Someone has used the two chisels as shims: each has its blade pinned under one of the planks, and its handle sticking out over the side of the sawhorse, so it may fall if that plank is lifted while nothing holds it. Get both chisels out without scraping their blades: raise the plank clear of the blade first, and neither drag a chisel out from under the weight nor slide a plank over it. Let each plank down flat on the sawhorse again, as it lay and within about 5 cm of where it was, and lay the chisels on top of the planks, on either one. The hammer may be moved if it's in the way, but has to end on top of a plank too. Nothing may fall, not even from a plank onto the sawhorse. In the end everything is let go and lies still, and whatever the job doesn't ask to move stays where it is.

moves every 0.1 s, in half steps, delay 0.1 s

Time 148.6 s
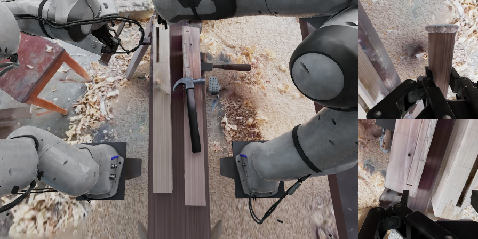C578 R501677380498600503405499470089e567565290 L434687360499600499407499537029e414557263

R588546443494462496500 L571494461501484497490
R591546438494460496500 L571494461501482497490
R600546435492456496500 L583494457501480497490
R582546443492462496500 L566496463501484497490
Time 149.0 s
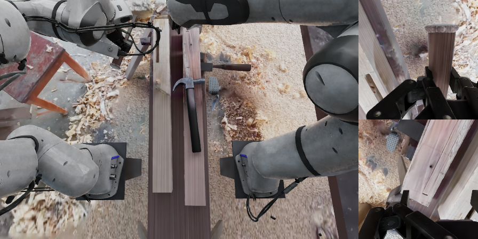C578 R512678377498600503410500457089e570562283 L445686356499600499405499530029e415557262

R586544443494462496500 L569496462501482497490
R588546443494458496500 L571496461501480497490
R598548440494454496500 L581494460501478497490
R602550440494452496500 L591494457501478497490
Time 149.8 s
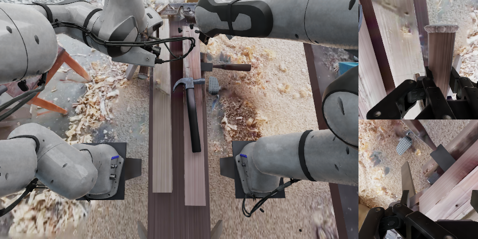C578 R536681370499600502429501430089e574558271 L470686346500600499401500514029e419556261

R579560446495452497500 L575510477502480499490
R577566447495448497500 L555530488502484499490
R576572445495444497500 L539546495501488497490
R576582445492438496500 L523558505503492497490
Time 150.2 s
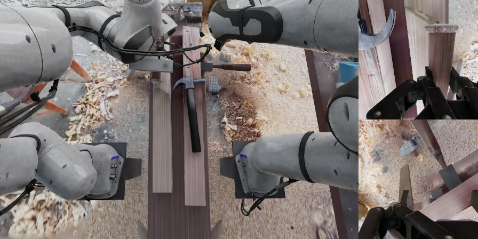C578 R547685367499600503444502417089e575557268 L479688342499600499400499507029e422557262

R577588447492436496500 L515564508503494497490
R554576454492450496500 L511548507503496497490
R543578458493452498500 L510536505503496497490
R533580461493452498500 L510524505505496496490
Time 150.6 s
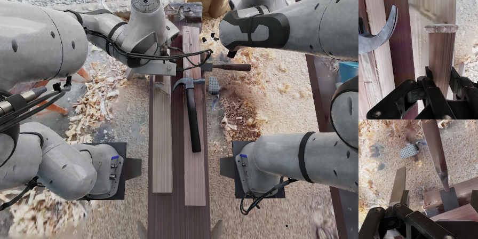C578 R556691364499600503463503407089e576557268 L480695342499600498400499506029e426558267

R531582462491452497500 L510518505505496496490
R526574464491462497500 L510512505505496496490
R521572468491466497500 L508512504505496496490
R519570468491468497500 L508510504505496496490
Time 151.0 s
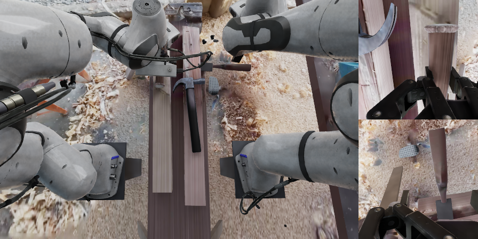C578 R559695363499600504475503403089e577558270 L480697342499600498400499506029e427558268

R517568469491468497500 L508510504505496496490
R517568469491470497500 L508510504505496496490
R517566469492470496500 L508510504505496496490
R517566469492470496500 L508512504505496496490
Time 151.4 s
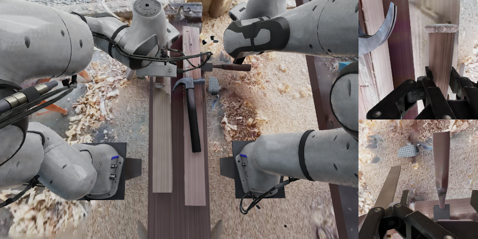C578 R560699363499600503484503401089e577558273 L480698342499600498400499505029e428558269

R514566468491470497500 L508512504505496496490
R514562468491474497500 L508510504505498496490
R511556469491478497500 L508508504505498496490
R509550470491482499500 L508506504505498496490
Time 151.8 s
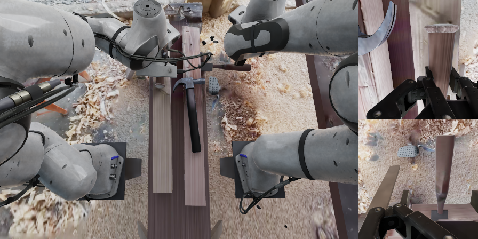C578 R561701363499600503490503401089e577559275 L480699342499600498400499505029e428559269

R508546468491484499500 L507506502505498496490
R508544468491484499500 L507506502505498496490
R508544468491484499500 L506506500
R506544468491484499500 L504504499
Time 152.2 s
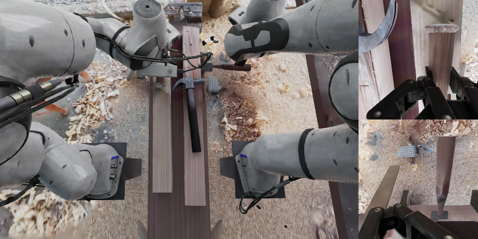C578 R561702363499600503491503400089e578559275 L480699343499600499400499505029e428559270

R506544468491486499500 L504504499
R506544468491486499500 L503504497
R506544468491486499500 L503504497
R506544468491486499500 L503504497
R506544468491486499500 L503504497
R506544468491486499500 L503504497
R506540473493488498500 L503504497
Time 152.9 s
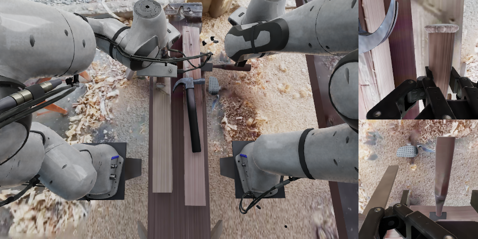C578 R561704361499600502493502400089e578559276 L481699343500600499400500505029e428559270

R504528482495492497500 L501504496
R501514491 L499504496
R501504497 L499502496
L499502496
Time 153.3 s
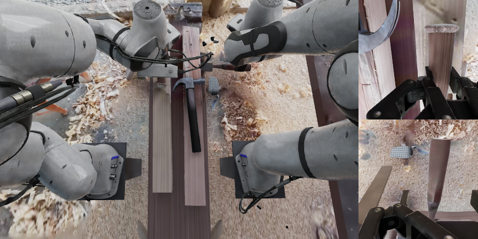C578 R562708359500600500496499400089e578560279 L481699343500600500400500505029e428559270

L499502496
L499502496
L499502496
L499502496500498500529
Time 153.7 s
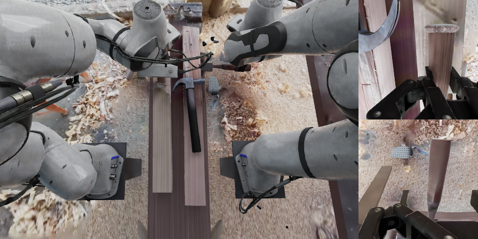C578 R562708359500600500497500400089e578560279 L481699343500600500400500505029e428559270

L499502496500498500529
L499500496500498500529
L497498497500500500520
L496480499500500500511
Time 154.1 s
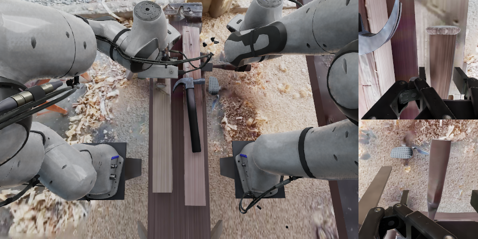C578 R562708359500600500497500400089e578560279 L481699343500600500400500504057e428559269

L496466501
L496434501
L494406500
L508392518
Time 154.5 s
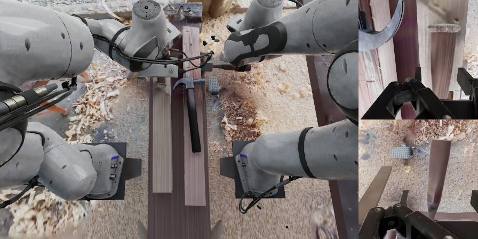C578 R562708359500600500497500400089e578560279 L482695343501600501400501504058e426558267

L525386538499498503500
L541416558499498503512
L551450569497496505512
L557480576496496506509
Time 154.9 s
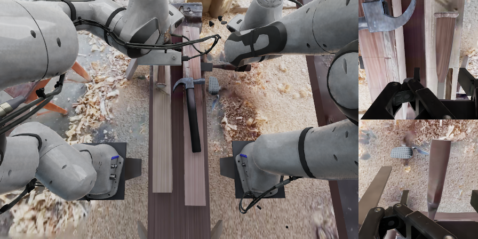C578 R562708359500600500497500400089e578560279 L487680349503600504400503503070e424557264

L543500559494498506500
L547508564494498506507
L551508569494498506507
L558504578494498506505
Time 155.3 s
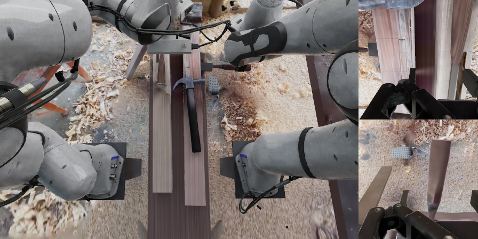C578 R562708359500600500497500400089e578560279 L493680357503600504400503502075e429559269

L546502561494498506500
L547508564494498506507
L548514566494496506507
L548514568494496506505
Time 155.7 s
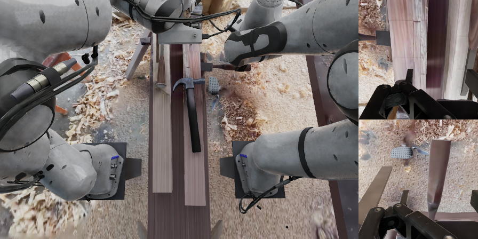C578 R562708359500600500497500400089e578560279 L502681366503600504400503501085e436563278

L539514559494498506500
L532520550493498504505
L523524543493498504505
L518524536493498504505
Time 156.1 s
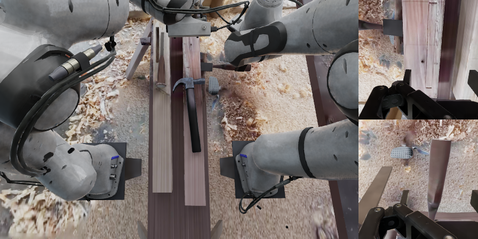C578 R562708359500600500497500400089e578560279 L508684373502600503400502500089e441567284

L513520532495498504500
L509516527495498504500
L508512525495498504500
L508510523495500504500
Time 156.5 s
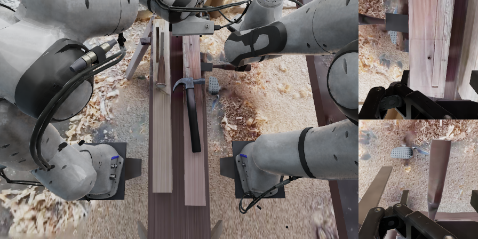C578 R562708359500600500497500400089e578560279 L510687376502600503400502499089e444569288

L508510523495500504500
L507512521495500504500
L502508518495500504500
L499504515495500504500
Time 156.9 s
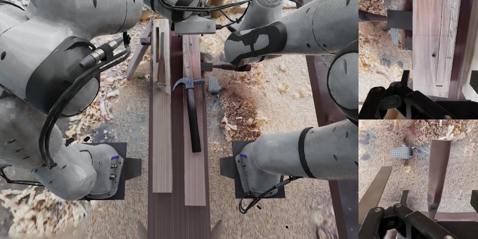C578 R562708359500600500497500400089e578560279 L511689377502600503400502499089e445571290

L498500511495498504500
L495498510
L494496508
L494496508495500504500
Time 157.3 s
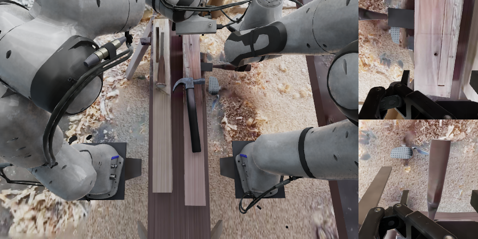C578 R562708359500600500497500400089e578560279 L512689378502600503400502498089e446572290

L494498506495500504500
L494498508
L494500506
L492500507
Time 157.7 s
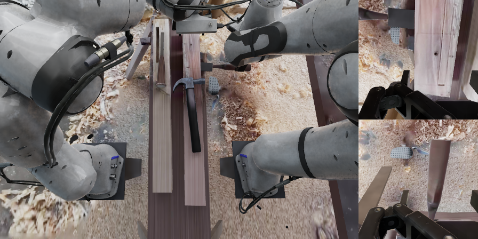C578 R562708359500600500497500400089e578560279 L512689378501600502400501498089e446572291

L492500507
L492498507
L492498507
L492498507
L492498507
L492498507
L494500506
L496500506
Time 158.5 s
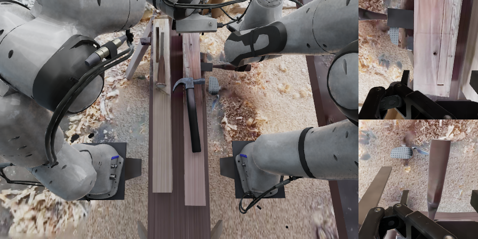C578 R562708359500600500497500400089e578560279 L511689378501600501400501498089e446572291

hold
hold
hold
hold
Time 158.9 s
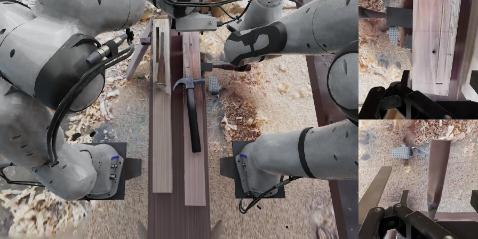C578 R562708359500600500497500400089e578560279 L511689379500600501400500498089e446573291

R499510498500504500487 L502514499
R497520497500508500487 L503528501
R496536495500512500477 L504546501
R494550494501512502487 L508560504
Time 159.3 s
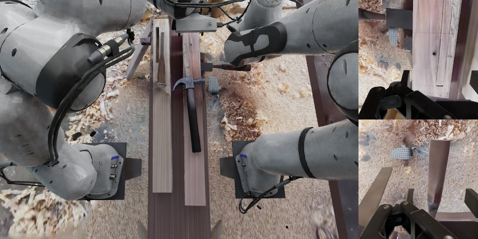C578 R562708358501600499494499400075e578560280 L511691378500600499400500498089e447574292

R492562496501510502487 L509562508
R494566500501506504500 L510558509
R497554503 L508540510
R497548505 L506532511506502498500
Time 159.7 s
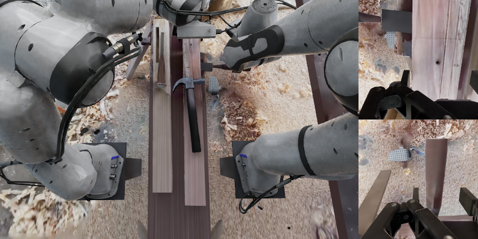C578 R561715357501600498490498401062e579562284 L511700378499600498400499498089e449576295

R498540507 L505526509506502498500
R499536509 L505524509506502498500
R497530509 L505520509506502498500
R495524510 L505520509506502498500
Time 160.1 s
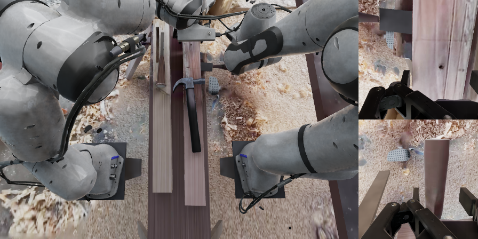C578 R562718357500600498489498401062e579563288 L512704378499600498400499498089e450578296

R495520510 L505520509506502498500
R495516510 L503520509506502498500
R495514510 L503522509506502498500
R497514509 L503516509506502498500
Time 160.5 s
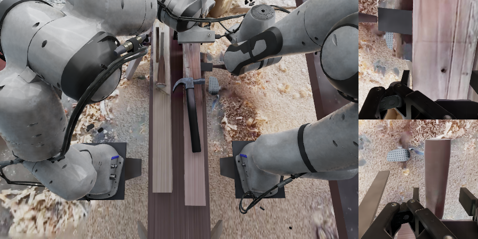C578 R562719357500600498489498401062e580564289 L512706378499600498400499498089e451579297

R497514509 L503510509506502498500
R496512508 L503506509506502498500
R497510505 L503502509506502498500
R497510505 L502502506
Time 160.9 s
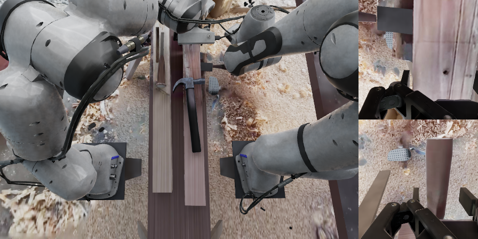C578 R562719357500600499489499401062e579564290 L512707378499600499400499498089e451580298

R497508505 L501502504
R497508505 L499502504
R497508505 L499502504
R497508505 L499502504
R497508505 L499502504
R499508504 L499502504
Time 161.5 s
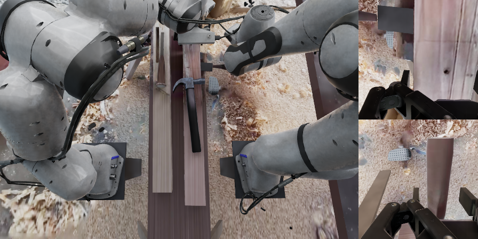C578 R561720358500600499489499401062e579564290 L512707378500600499400500498089e451580298

R499508503
R501504502
hold
L497500497
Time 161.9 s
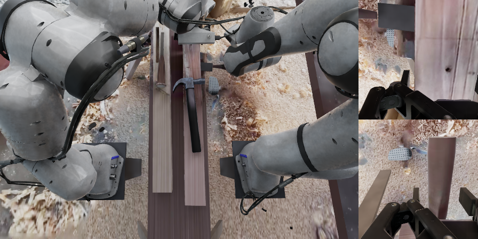C578 R561721358500600499489499401062e579565291 L513708379500600501400500499089e452580298

L497500497
L497500497
L497498497
L499498496
L499498496
L499498496
L499498496
L499498496
L499498496
L499496498
L499496498
R500500500500500500460 L499496498499500498460
